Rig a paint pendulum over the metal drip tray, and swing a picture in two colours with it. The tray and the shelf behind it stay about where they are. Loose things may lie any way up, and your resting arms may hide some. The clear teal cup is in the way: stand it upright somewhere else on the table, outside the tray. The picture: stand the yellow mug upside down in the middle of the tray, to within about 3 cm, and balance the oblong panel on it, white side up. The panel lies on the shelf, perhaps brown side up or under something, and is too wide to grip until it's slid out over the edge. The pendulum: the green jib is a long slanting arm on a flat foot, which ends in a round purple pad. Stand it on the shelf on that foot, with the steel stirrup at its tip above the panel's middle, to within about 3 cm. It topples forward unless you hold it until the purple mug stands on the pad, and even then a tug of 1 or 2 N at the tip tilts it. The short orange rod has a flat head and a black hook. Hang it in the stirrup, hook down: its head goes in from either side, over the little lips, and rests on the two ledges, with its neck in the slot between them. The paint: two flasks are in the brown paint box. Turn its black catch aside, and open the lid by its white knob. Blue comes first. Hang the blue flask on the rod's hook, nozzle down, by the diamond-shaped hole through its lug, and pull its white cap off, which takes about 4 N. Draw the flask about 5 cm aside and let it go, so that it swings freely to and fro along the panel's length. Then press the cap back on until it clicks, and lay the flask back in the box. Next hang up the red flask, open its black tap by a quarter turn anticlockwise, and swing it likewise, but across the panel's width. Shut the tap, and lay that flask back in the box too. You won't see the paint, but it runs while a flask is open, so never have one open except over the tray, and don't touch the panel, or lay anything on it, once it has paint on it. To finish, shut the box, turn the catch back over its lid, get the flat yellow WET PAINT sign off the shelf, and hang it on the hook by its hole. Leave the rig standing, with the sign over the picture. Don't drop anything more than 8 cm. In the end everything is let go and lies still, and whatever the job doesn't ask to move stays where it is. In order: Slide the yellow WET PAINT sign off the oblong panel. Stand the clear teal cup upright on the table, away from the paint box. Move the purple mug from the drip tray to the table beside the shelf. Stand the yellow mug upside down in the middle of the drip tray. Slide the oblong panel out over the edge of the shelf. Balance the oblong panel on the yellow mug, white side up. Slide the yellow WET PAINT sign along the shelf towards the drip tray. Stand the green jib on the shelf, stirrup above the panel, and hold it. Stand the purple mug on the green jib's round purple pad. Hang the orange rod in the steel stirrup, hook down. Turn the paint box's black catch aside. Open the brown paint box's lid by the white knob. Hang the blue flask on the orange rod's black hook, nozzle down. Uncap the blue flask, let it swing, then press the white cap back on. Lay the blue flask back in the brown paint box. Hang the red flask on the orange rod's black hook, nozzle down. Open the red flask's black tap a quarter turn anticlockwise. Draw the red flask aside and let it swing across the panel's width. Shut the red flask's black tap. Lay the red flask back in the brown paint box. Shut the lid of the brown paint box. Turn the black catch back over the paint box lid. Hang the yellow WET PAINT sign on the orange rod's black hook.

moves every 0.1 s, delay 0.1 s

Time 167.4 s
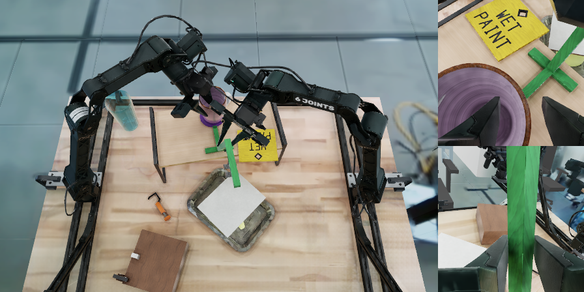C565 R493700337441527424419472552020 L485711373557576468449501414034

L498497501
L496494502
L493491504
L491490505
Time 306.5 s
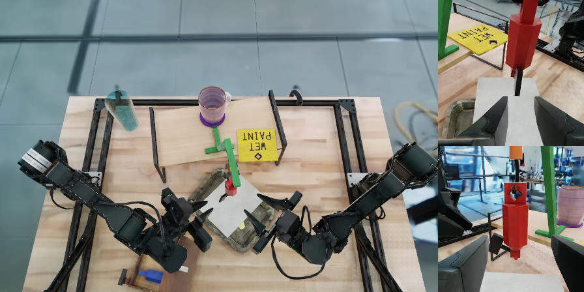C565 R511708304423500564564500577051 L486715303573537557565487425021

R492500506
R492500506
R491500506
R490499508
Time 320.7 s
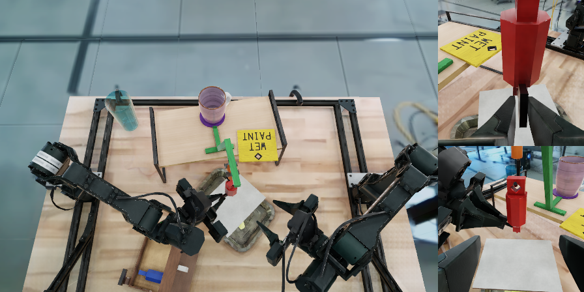C565 R520701295426530561564503577064 L495719310572537559563501422008

L500500500500500500494
L500501500500500500495
L500501501500500500495
L500500500504502503495
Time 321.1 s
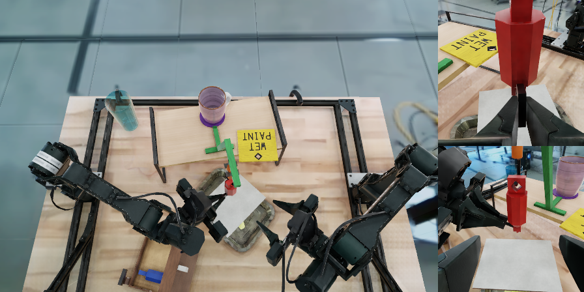C565 R520701295426530561564503577064 L495719310572537559563501422006

L500500500508503506495
L500500500516507513495
L500500500522511518495
L500500500526513521495
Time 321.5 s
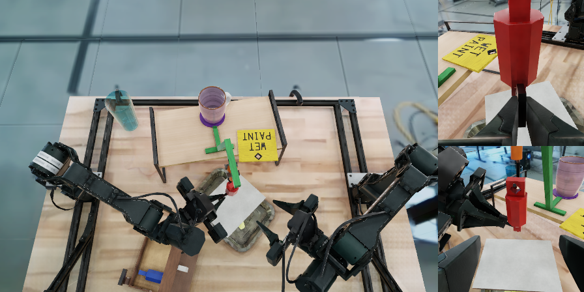C565 R520701295426530561564503577064 L495719310572537559556520420006

L500501499528514522495
L500500500529514523495
L500501500529514523495
L500500500529514523495
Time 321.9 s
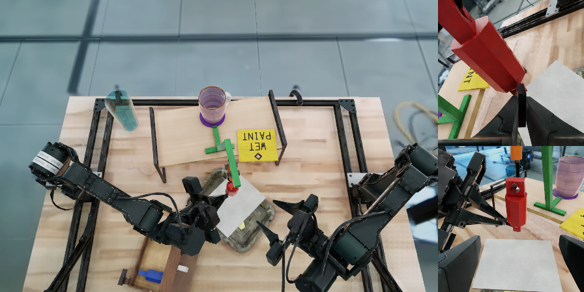C565 R520701295426530561564503577064 L495719310572537559522568430006

L500501500529514523495
L501500499529514523495
L501500499529514523495
L500501500529514523495
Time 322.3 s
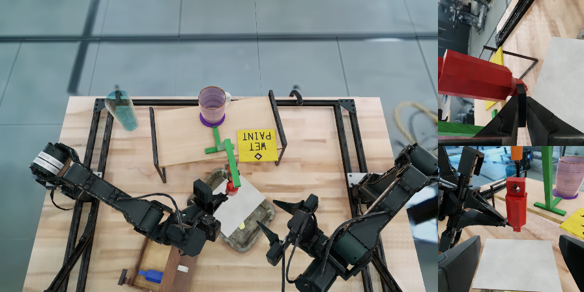C565 R520701295426530561564503577064 L495719310572537559489590457006

L500501500529514523495
L500501500518508514517
L500501500506502505517
L500500499499500500513
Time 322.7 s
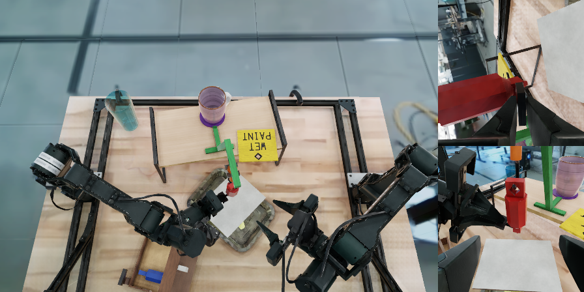C565 R520701295426530561564503577064 L495720310572537559462592489020

hold
hold
hold
hold
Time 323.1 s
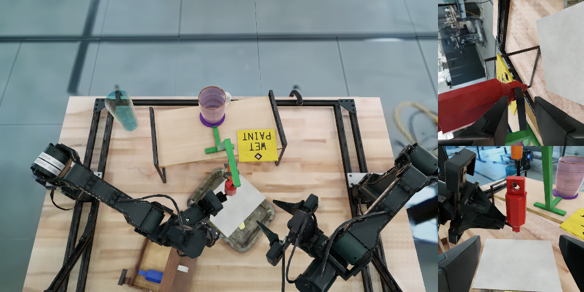C565 R520701295426530561564503577064 L495720310572537559462592489021

L498499502
L497499503499499499500
L493499506497498498500
L490499507496498497500
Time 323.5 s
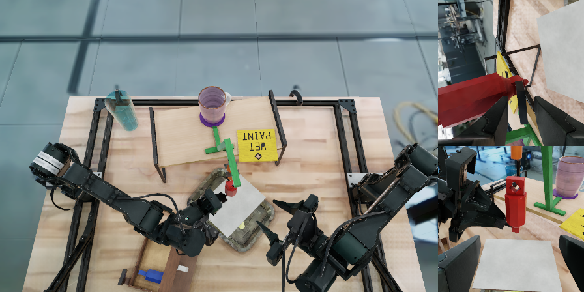C565 R520701295426530561564503577064 L494719311572537559463592487021

L489498509496498496500
L489497508496498497500
L491493505496499497500
L494490502497499498500
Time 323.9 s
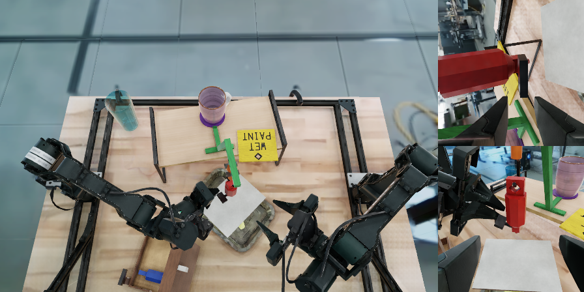C565 R520701295426530561564503577064 L489717314572537559468593481021

L496490499498499498500
L498491497
L499492496
L500492495
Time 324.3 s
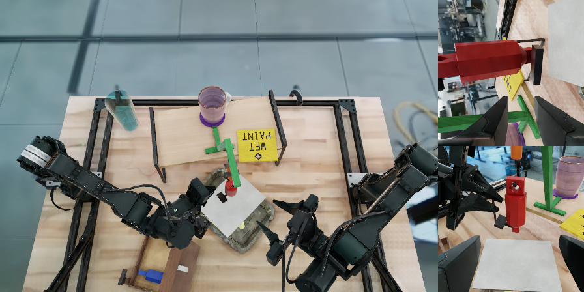C565 R520701295426530561564503577064 L488714313572537559470593479021

L499493495
L499494495499500500500
L500494496
L500496496
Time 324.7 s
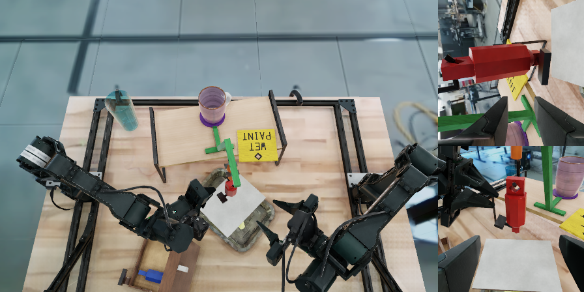C565 R520701295426530561564503577064 L488711312572537559470593478021

L500496495
L500498496
L501497497
L501497497
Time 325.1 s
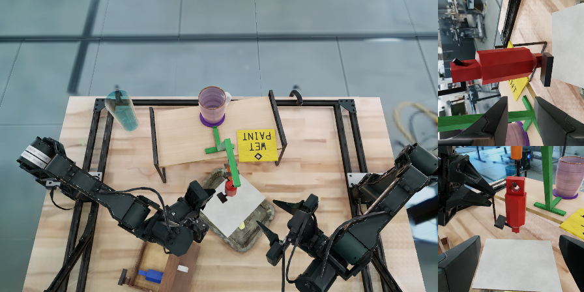C565 R520701295426530561564503577064 L488710310572537559470593478021

L500497496
L500498496
L500498496
L500497496
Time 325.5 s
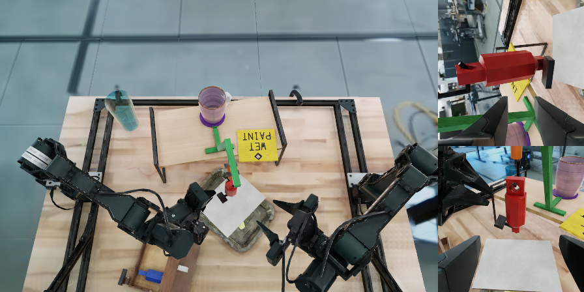C565 R520701295426530561564503577064 L488709309572537559470593478021

L500497496
L501498496
L501498496
L500497497
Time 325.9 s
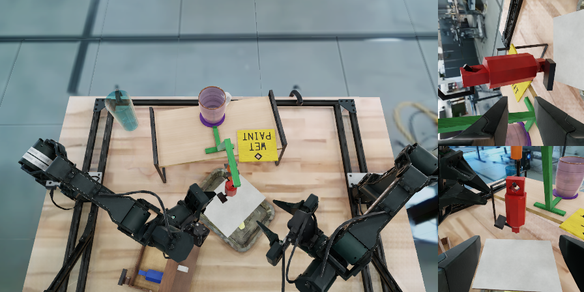C565 R520701295426530561564503577064 L488708308572537559470593478021

L500499498
hold
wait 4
L500500500497498497500
L500500500494497495500
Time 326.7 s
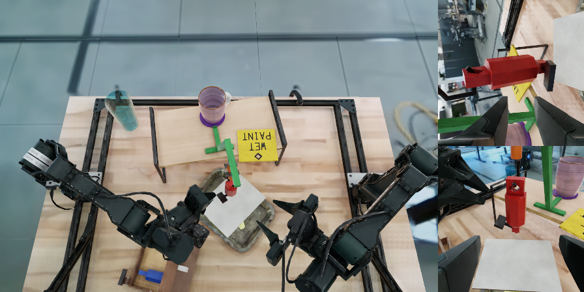C565 R520701295426530561564503577064 L488707307572537559471593478021

L500500500488494491500
L500500500484492488500
L500500499478490482500
L500500500474488479500
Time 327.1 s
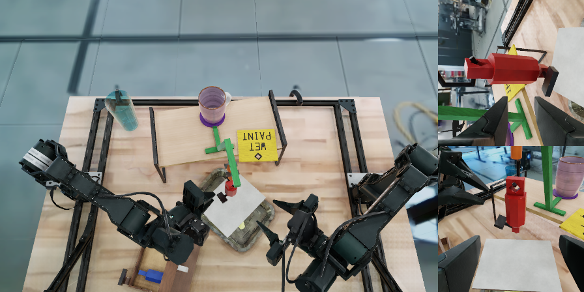C565 R520701295426530561564503577064 L488707307571537559490589456021

L500500500472487478500
L500499500472487478500
L500500500472487478500
L500500500472486478500
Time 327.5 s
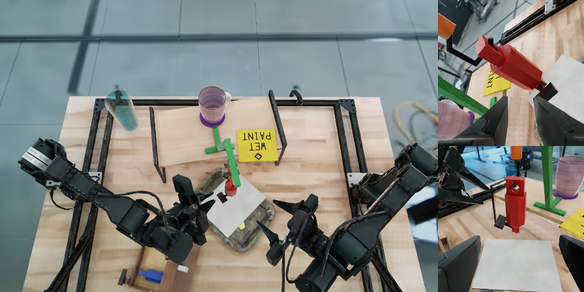C565 R520701295426530561564503577064 L488707307572537559522568430021

L500499500472486478500
L500499500472487478500
L501500500472487478500
L500500500472486477500
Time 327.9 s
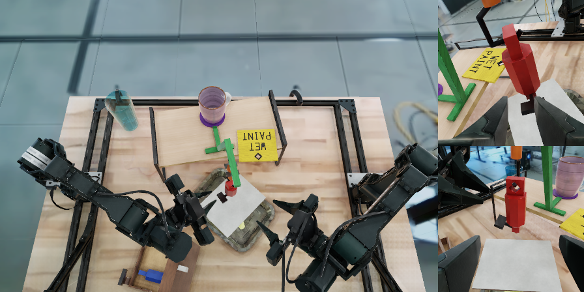C565 R520701295426530561564503577064 L488707307572537559555520419021

L501499500484492485508
L503499500496499492508
L507499502504502495517
L511499503504502494513
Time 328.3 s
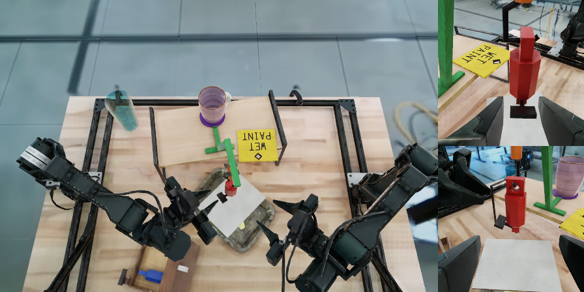C565 R520701295426530561564503577064 L489707307574534558562501421031

L508498503503501496507
L507500503502502498511
L508500504501501497510
L509500505501501497506
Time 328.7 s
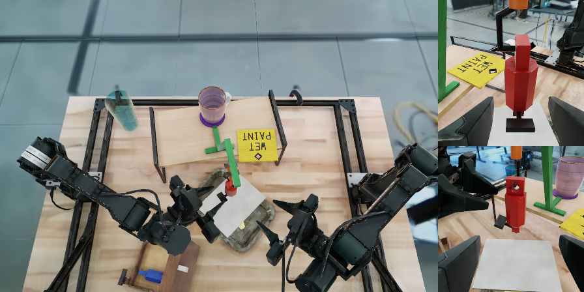C565 R520701295426530561564503577064 L493707308577528558560500420047

L508500504502501497500
L505501502
L504501502
L505501503
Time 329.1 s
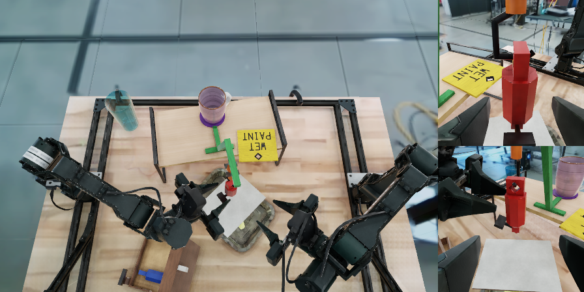C565 R520701295426530561564503577064 L495707310578524557559500419050

L506501504
L505501503
L504501502
L504501503
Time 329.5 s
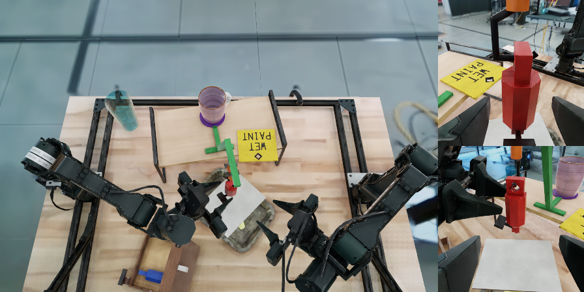C565 R520701295426530561564503577064 L497708311578525557559500420050

L504500503
L503500502
L503500502
L504500502
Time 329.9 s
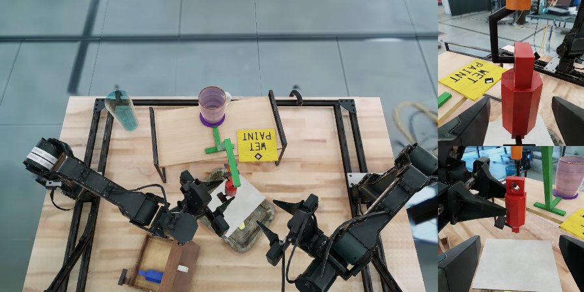C565 R520701295426530561564503577064 L499709312578525557559499420050

L505500502
L505500502
L504500502
L504500503
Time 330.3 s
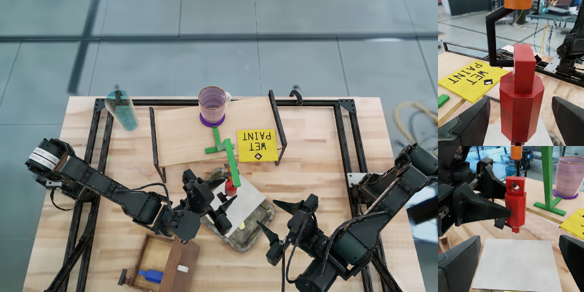C565 R520701295426530561564503577064 L500709313578525557559499420050

L503500502
L502500501500501499470
L501499501500500499470
L500500501500500500481
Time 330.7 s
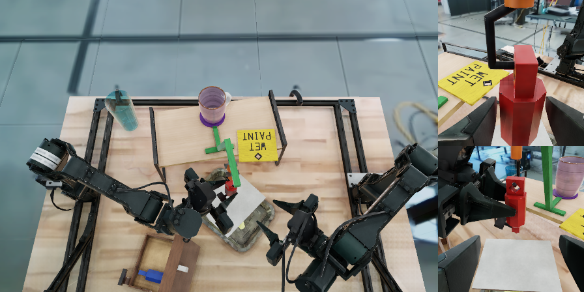C565 R520701295426530561564503577064 L501709314578524557559499419036

L500499500500500500489
L500500500500500500489
L500500500500500500489
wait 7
L500499500
L500497500
L500495500
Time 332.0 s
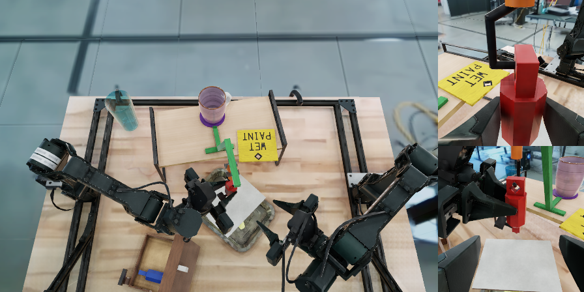C565 R520701295426530561564503577064 L501709314578525557559500419032

L501497499
L503498497
L504498495
L504499494
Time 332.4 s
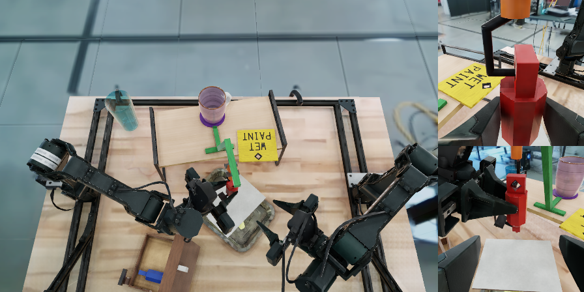C565 R520701295426530561564503577064 L502708313578524557559500419032

L503500496
L501499497
L501498498
L501497498
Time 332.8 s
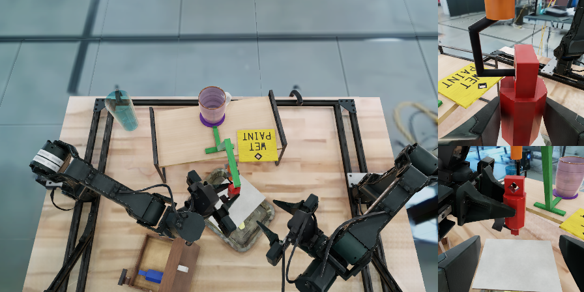C565 R520701295426530561564503577064 L503708312578524557559500419032

L501497499
L501497499
L501497499
L502497497
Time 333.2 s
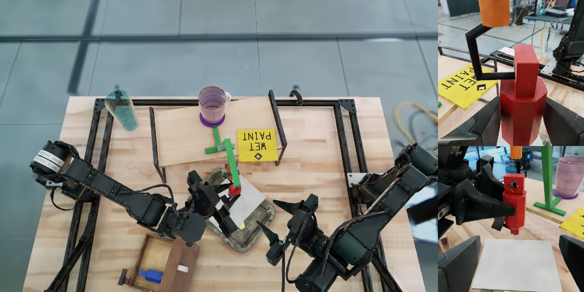C565 R520701295426530561564503577064 L503707311578525557559500419032

L502498497
L502498497
L502498497
L503498496
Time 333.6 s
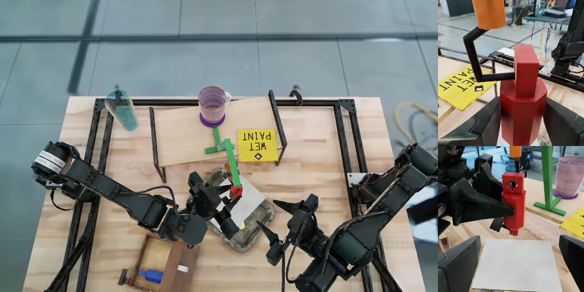C565 R520701295426530561564503577064 L504706310578524557559500419032

L503499496
L503500496
L503499496
L502499497
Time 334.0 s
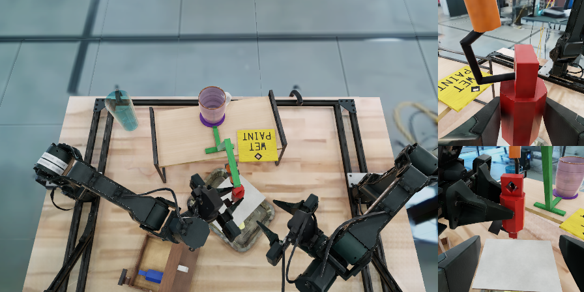C565 R520701295426530561564502577064 L506706308578524557559500419032

L501499498
hold
hold
hold
